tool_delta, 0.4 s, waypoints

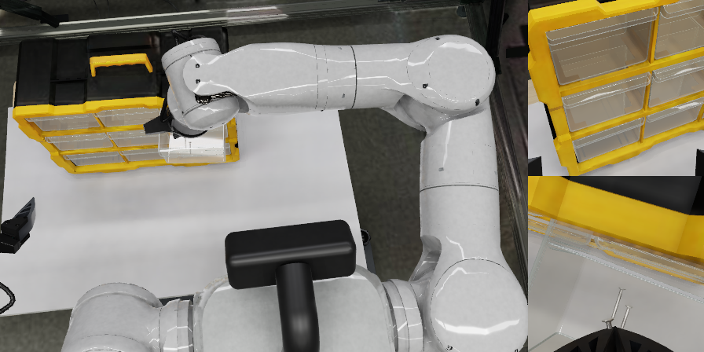R -134 835 383, -22 95 20, 91 13 38, 1. L -412 806 252, 23 58 78, 96 0 -28, 80. Camera 1136, 0 94 34, 100 0 0

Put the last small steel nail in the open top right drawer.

R498509525500493532499
